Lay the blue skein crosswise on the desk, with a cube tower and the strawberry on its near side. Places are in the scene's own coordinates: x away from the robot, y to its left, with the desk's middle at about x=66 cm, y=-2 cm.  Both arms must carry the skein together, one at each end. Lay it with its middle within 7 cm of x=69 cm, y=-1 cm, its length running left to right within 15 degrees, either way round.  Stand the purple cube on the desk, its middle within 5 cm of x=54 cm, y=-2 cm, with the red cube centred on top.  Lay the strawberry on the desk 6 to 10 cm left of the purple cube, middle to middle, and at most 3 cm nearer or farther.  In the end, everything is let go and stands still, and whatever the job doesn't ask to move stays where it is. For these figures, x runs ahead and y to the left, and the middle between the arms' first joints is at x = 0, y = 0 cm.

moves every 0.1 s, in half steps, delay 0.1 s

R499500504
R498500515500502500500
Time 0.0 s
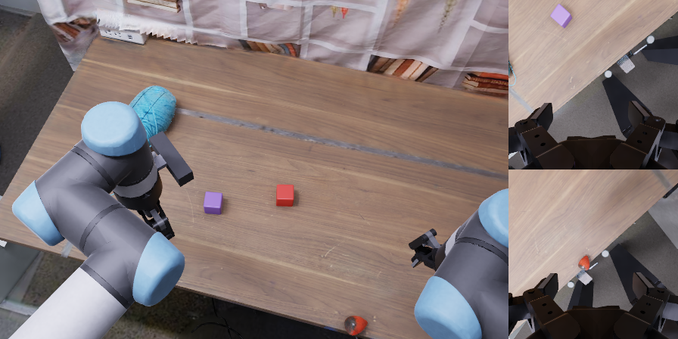C561 R575711309499600502553502415085 L452711340499600500559501419085

R496502530500506500500
R490506548500510500500
R484508566498512501500
R476512581498514501500
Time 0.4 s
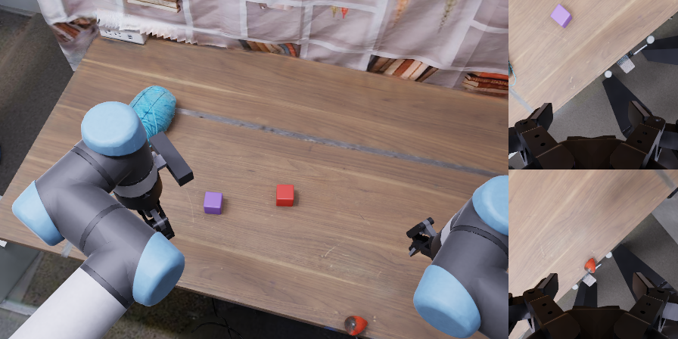C561 R574711315499600502550502413085 L452711340499600500559501419085

R467518595498516501500
R456526607498518501500
R442534617498520501500
R425544623498522501500
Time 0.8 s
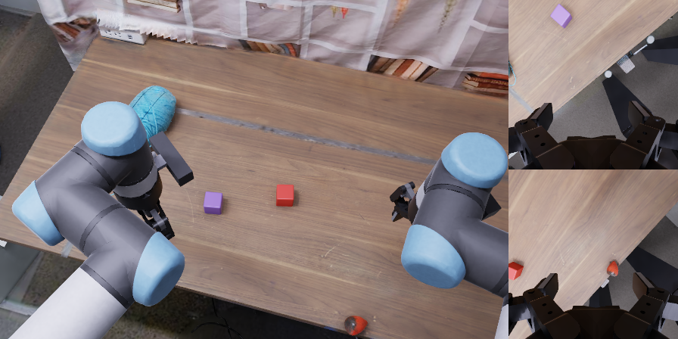C561 R567714333499600501540501408085 L452711340499600500559501419085

R407556626498524501500
R390566624498524501500
R372576620498524501500
R358584612498522499500
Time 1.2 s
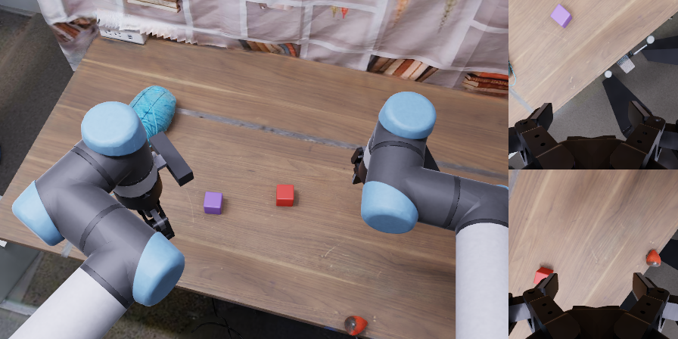C561 R550724356499600501526501403085 L452711340499600500559501419085

R345592601498524499500
R335600587499522498500
R330604570500522500500
R330606555500520500500
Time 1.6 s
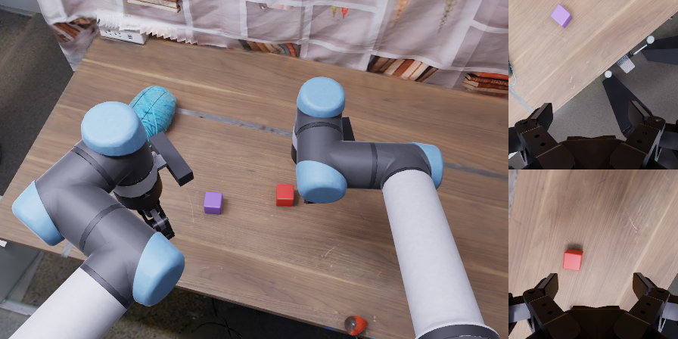C561 R522741375499600501512501401085 L452711340499600500559501419085

R336604537498520499500
R345602524498518499500
R358596511498516499500
R377584503500514500500
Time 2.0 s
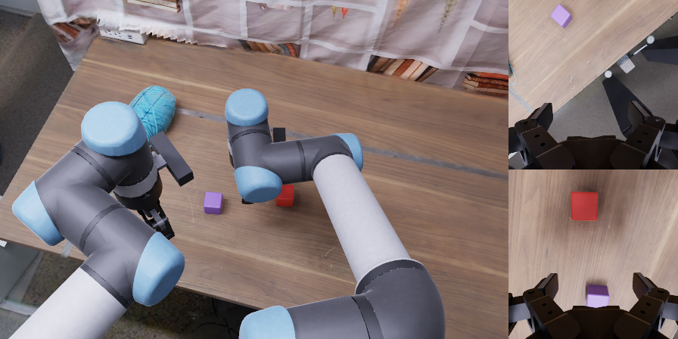C561 R489761382500600500498500400085 L452711340499600500559501419085

R400570497500512500500
R426554495500508500500
R455536493
R480518495
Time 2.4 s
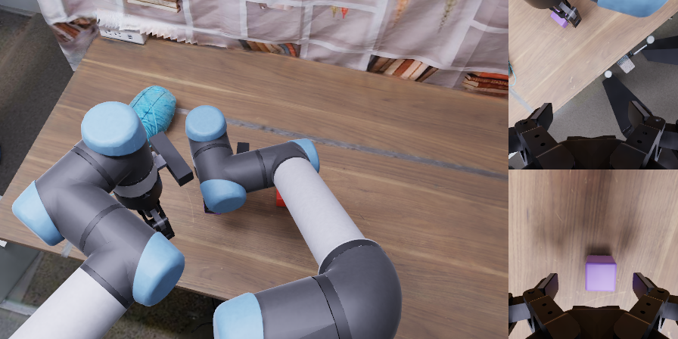C561 R474771382500600501493501400085 L452711340499600500559501419085

R495508497
R499504498
R499506498
R499504498
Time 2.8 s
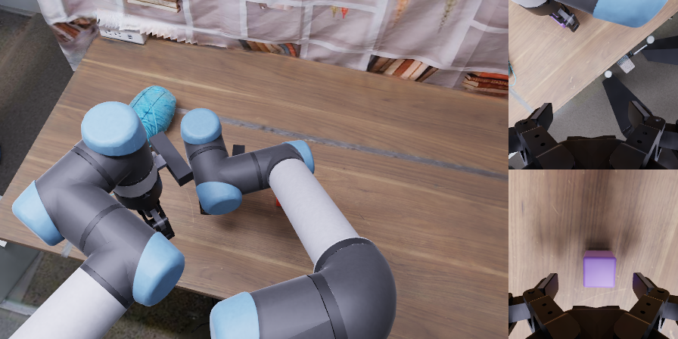C561 R474772382500600501493501400085 L452711340499600500559501419085

hold
hold
hold
R501510496498502501479
R501518496498502501479
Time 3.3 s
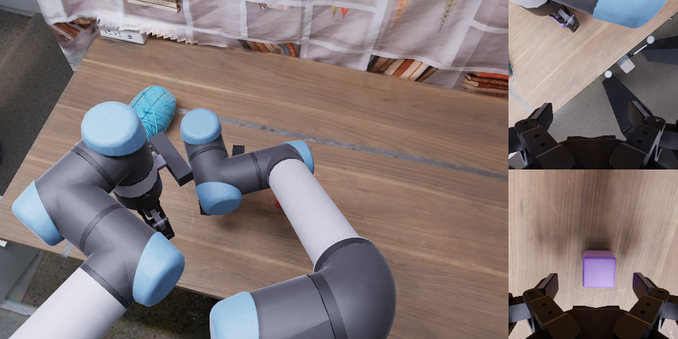C561 R474772382500600500492500400084 L452711340499600500559501419085

R502526493500502500481
R503526495
R503528495499502498500
R503526497
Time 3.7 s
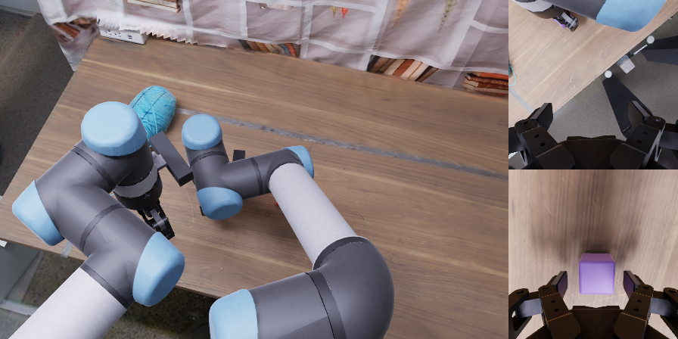C561 R474776381500600500491500400064 L452711340499600500559501419085

R501526498
R501522498
R501516498
R501512498
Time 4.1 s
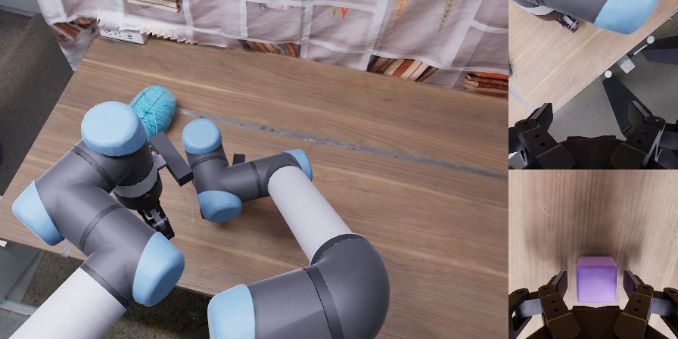C561 R474780381500600500491500400064 L452711340499600500559501419085

R502506499500502500460
R502502499500502500460
R501500498500500500460
R501498498500500500460
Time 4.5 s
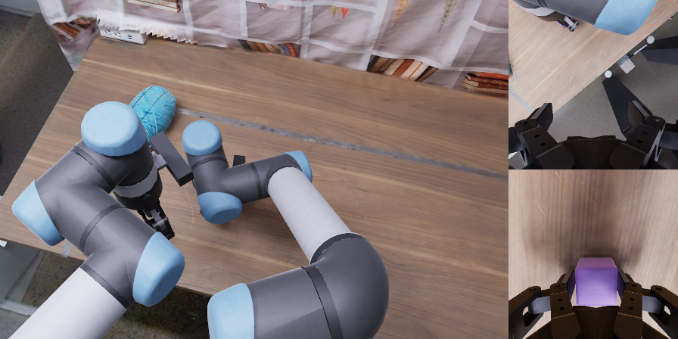C561 R474780381500600500490500400043 L452711340499600500559501419085

R501496498500500500461
R501494498500500500461
R501484498500500500461
R502472499
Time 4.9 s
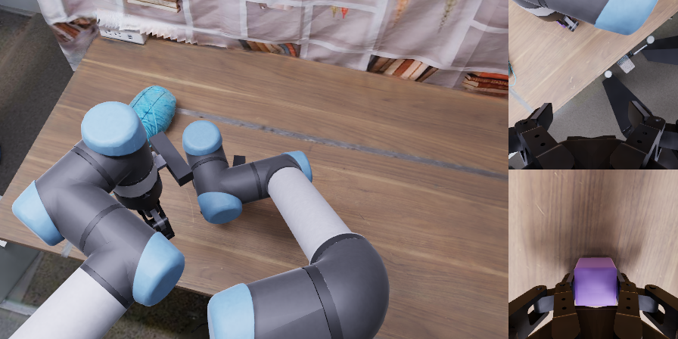C561 R474780380500600500490500400039 L452711340499600500559501419085

R502462499
R501460502
R501460502
R501460502
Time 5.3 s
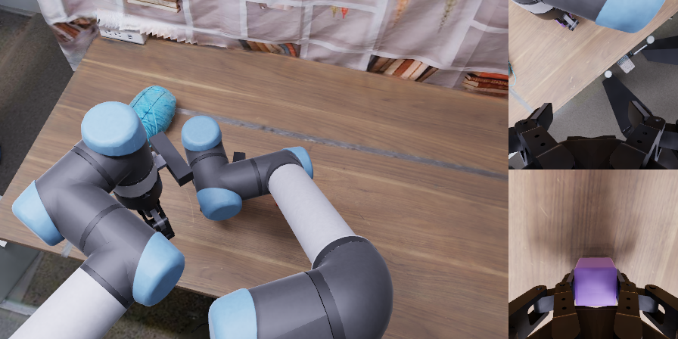C561 R474776380501600499490499400039 L452711340499600500559501419085

R501460502
R501458502
R501470502
R501480502
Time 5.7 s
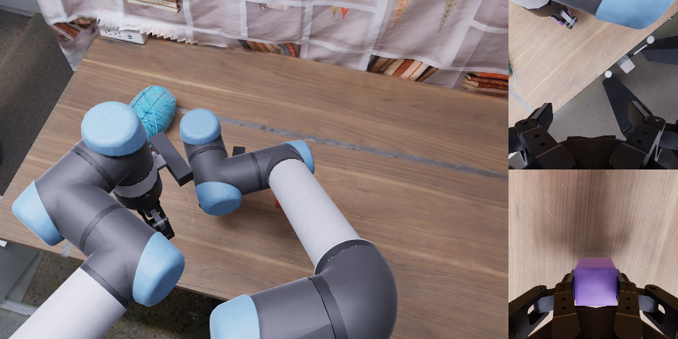C561 R474770380501600499490499400039 L452711340499600500559501419085

R501490502
R501490502
R501492502
R501492502
R501494502
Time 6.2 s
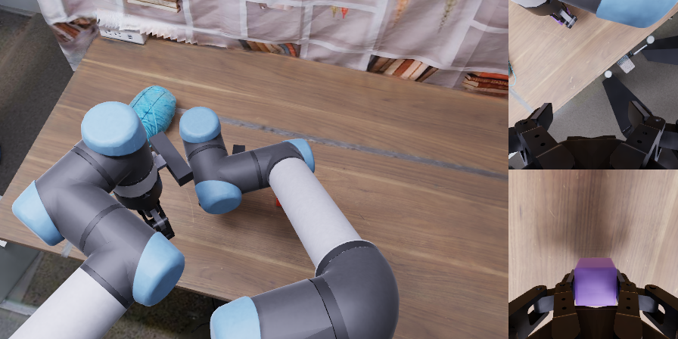C561 R474769380500600500490500400039 L452711340499600500559501419085

R501494502
R500494500
hold
hold
hold
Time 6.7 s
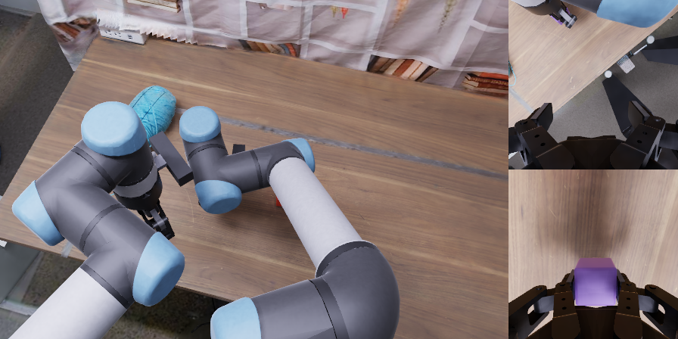C561 R474768380500600500490500400039 L452711340499600500559501419085

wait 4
R536498503500502500490
R626492506500508500490
R727486498500516500490
R783484477500522500490
R764488457500520500490
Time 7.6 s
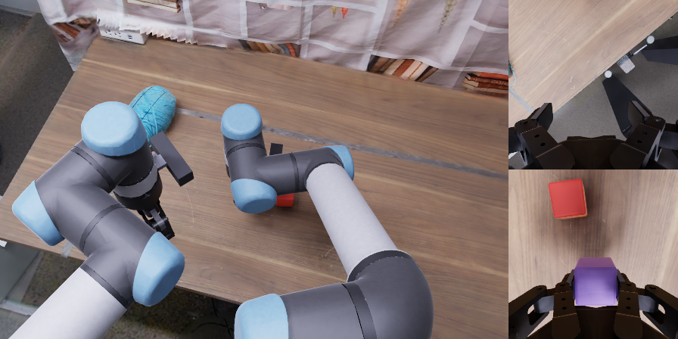C561 R500767380500600500484500401039 L452711340499600500559501419085

R685492457501514502490
R587496475501506502490
R521500494
R500502500
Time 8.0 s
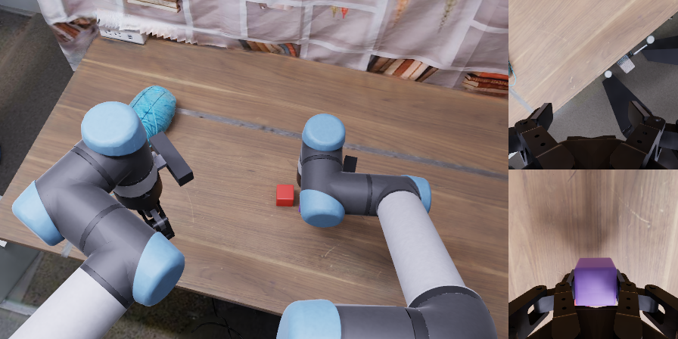C561 R530765374500600500476500403039 L452711340499600500559501419085

R501502502
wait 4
R500514500
R500524500
R500532500
R500534500
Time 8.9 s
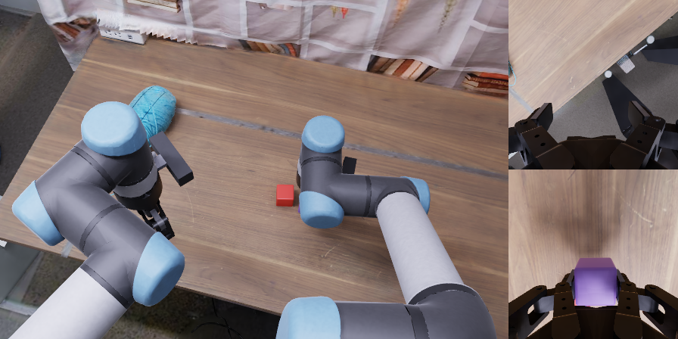C561 R530767374500600500476500403039 L452711340499600500559501419085

R499536498
R499536498
R499536498
R499536498
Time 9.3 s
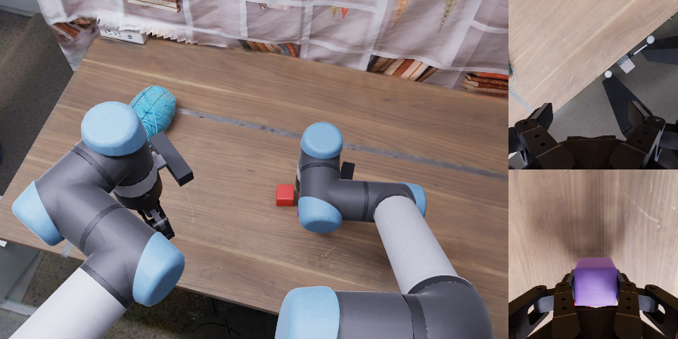C561 R530774374500600500476500403039 L452711340499600500559501419085

R499526496
R499520496
R499520496
R499520498
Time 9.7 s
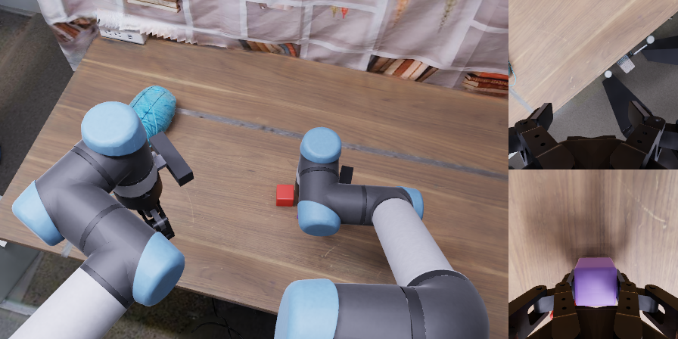C561 R530777374500600500476500403039 L452711340499600500559501419085

R499516498
R499512498
R499510498
R499508498498500501525
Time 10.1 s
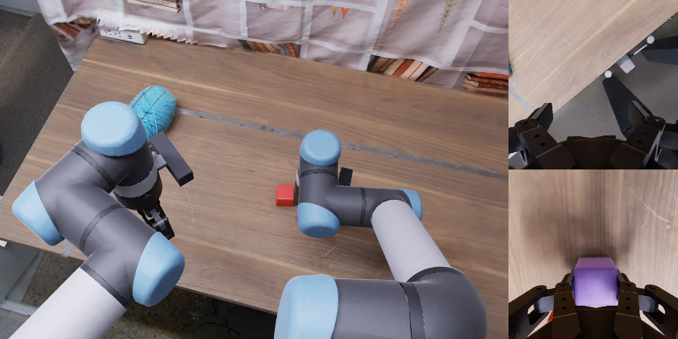C561 R530779374500600500476500403039 L452711340499600500559501419085

R499508496498500501525
R499508496500500500525
R499506498500500500518
R499492498499500498527
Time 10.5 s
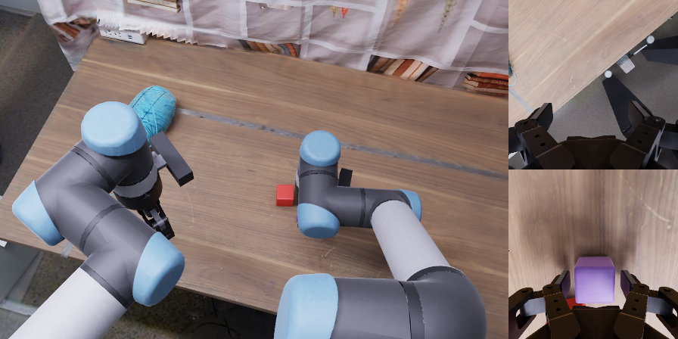C561 R530779374500600501476500403063 L452711340499600500559501419085

R499480498498500499522
R499470498500500500521
R500468500500500500507
R500466500
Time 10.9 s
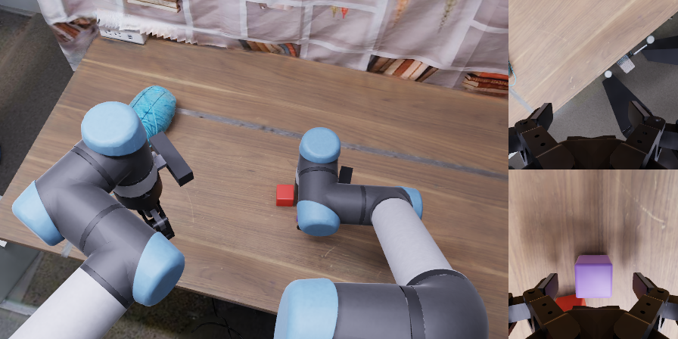C561 R530775374500600500476500403085 L452711340499600500559501419085

R500466500
R500476500
R501488502
hold
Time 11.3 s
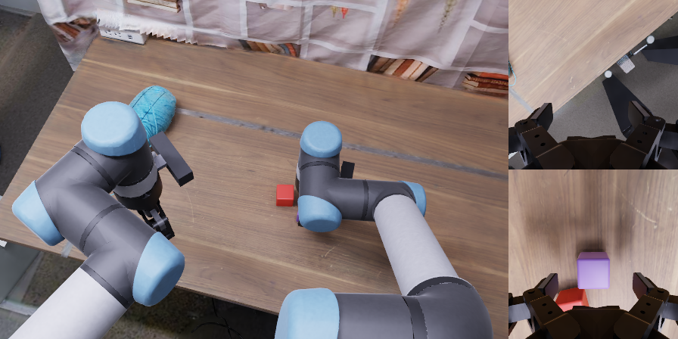C561 R530771374500600500476500403085 L452711340499600500559501419085

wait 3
R476496527500488500500
R429498577500464500500
R407500593500454500500
R435504559500470500500
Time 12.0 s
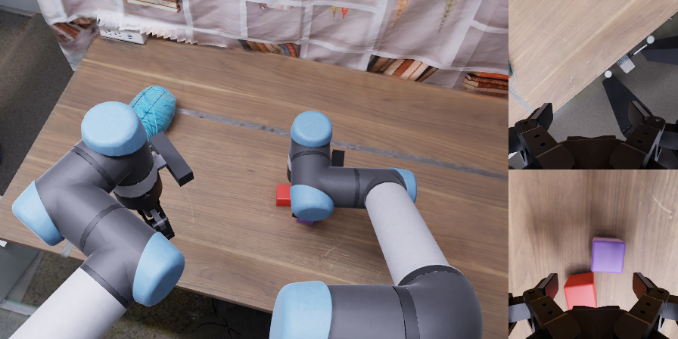C561 R520770385500600500493500400085 L452711340499600500559501419085

R479506514498490501500
R499506498
R499506498
R499506498
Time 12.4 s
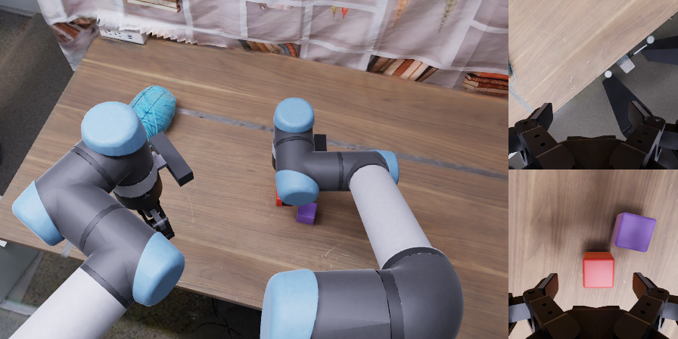C561 R518770387500600500498500400085 L452711340499600500559501419085

R499506498
R499506498
R499506498
R499504498
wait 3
R499512498500502500479
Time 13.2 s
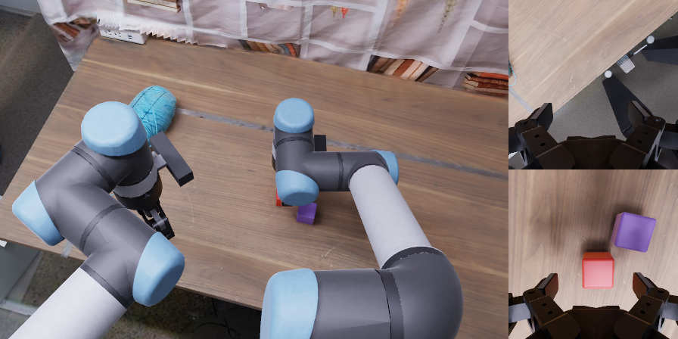C561 R518771387500600500498500400085 L452711340499600500559501419085

R501522496500502500479
R501528496500500500481
R501526496
R499526498
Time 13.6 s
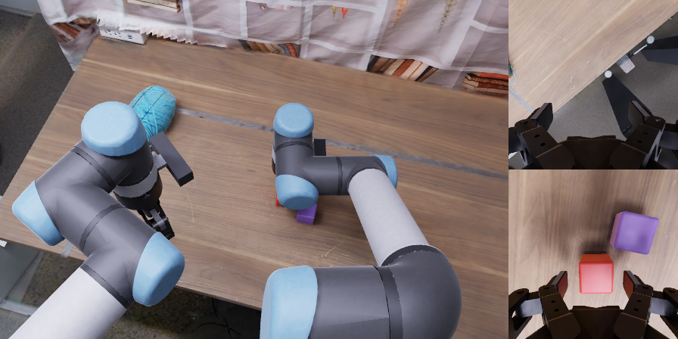C561 R518775386500600500497500400064 L452711340499600500559501419085

R499528498
R500526500
R500522500
R500514500
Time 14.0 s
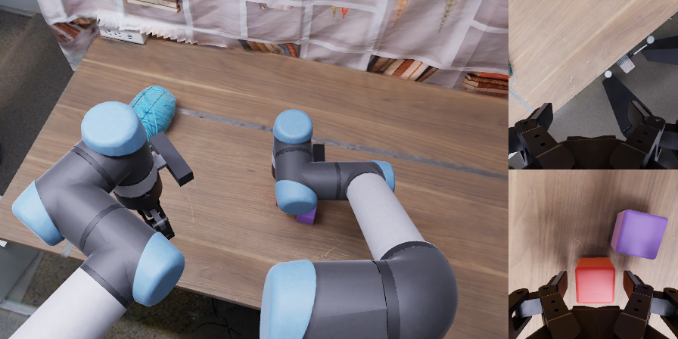C561 R518779386500600499497499400064 L452711340499600500559501419085

R500510500
R500504500500502500460
R500500500500502500460
R500498500500500500460
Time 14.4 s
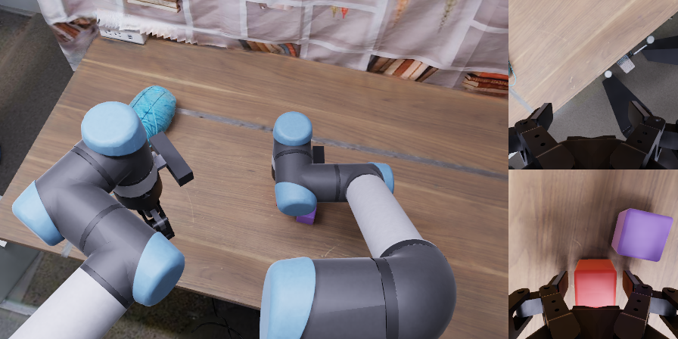C561 R518781386500600499497499400055 L452711340499600500559501419085

R501496502500500500460
R500494500500500500461
R501492502502500499461
R501482502502500499461
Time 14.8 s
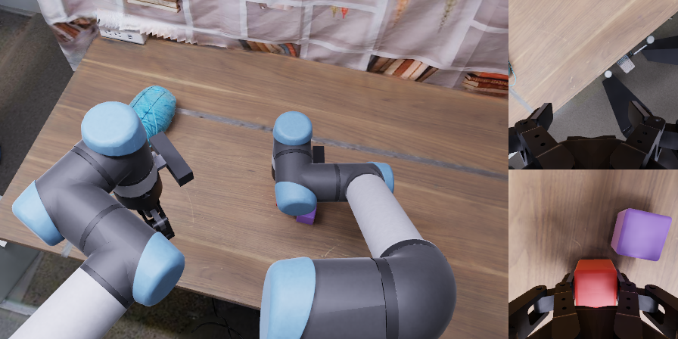C561 R518780385500600499497499400039 L452711340499600500559501419085

R501470502
R501462502
R501460502
R499458504
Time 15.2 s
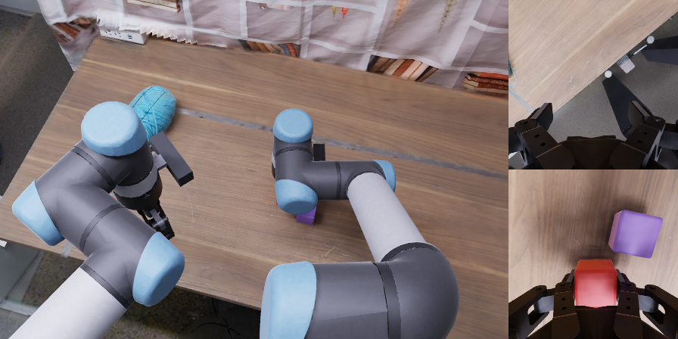C561 R518776385500600499497499400039 L452711340499600500559501419085

R499458504
R499458504
R501458504
R501456504
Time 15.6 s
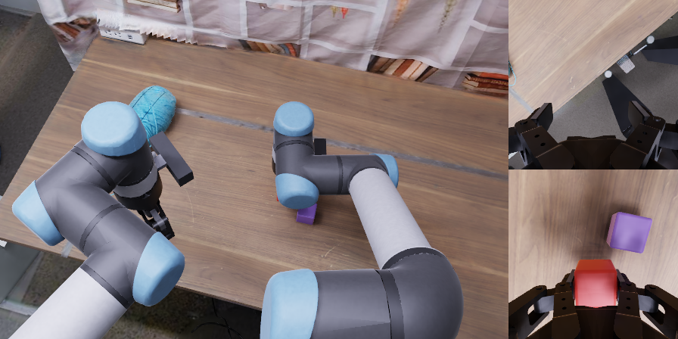C561 R518772385500600499497499400039 L452711340499600500559501419085

R499456504
R499468504
R501480504
R501490504
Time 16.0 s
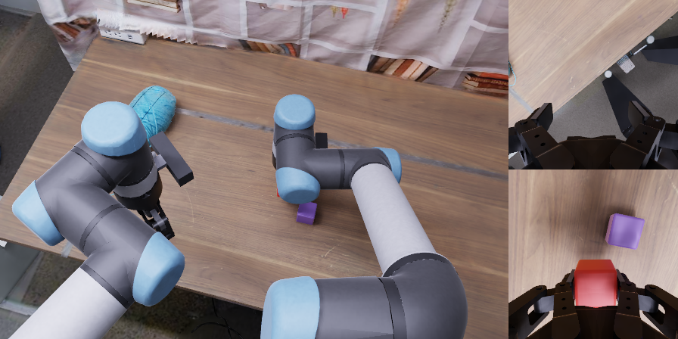C561 R518767385500600499497499400039 L452711340499600500559501419085

R501490504
R501490504
R501490504
R501490504
R501492502
R501496502
